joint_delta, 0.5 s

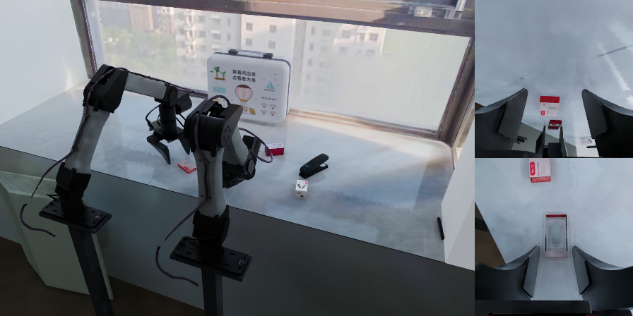R joints 0 90 28 12 -49 -41, 296 -121 19, 43 74 -51, 86 -51 -2, 52. L joints -15 126 96 -60 -1 -82, 390 90 19, 1 1 -100, 92 -39 0, 86. Camera -645 -562 794, 78 31 -55, 37 -93 0

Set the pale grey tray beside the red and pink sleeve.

R500500500500500500490 L500498502487501500501
